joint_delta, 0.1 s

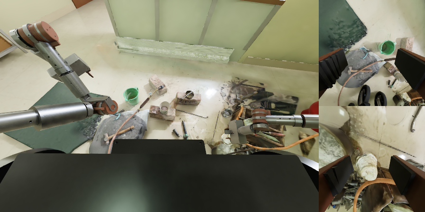R joints -63 20 10 -118 34 58 -8, 343 -511 159, 12 -5 -99, 99 -8 13, 57. L joints -132 -107 74 -120 34 135 -18, 589 442 465, 30 0 -95, 60 -77 19, 72. Torso joints 10. Base. Camera 154 -1 930, 48 0 -88, 1 -100 1

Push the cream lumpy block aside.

R499500496500487498500499 B500500500
